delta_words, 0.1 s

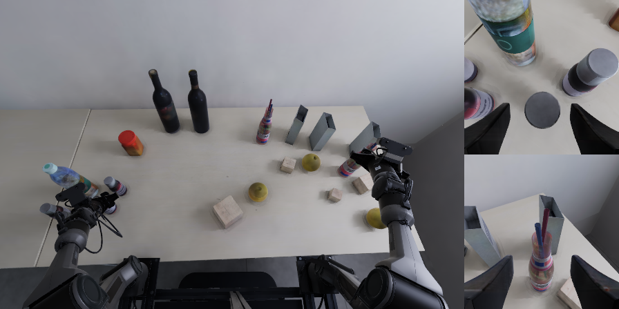R 482 618 345, 38 54 76, 90 0 -44, 59. L -450 755 218, -33 81 48, 82 0 57, 64. Camera 861, 2 88 48, 100 -2 0

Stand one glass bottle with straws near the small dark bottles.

R right 12 down 26 away 25 tipaway 0 close 1 L right 6 up 37 near 20 ccw 1 open 1
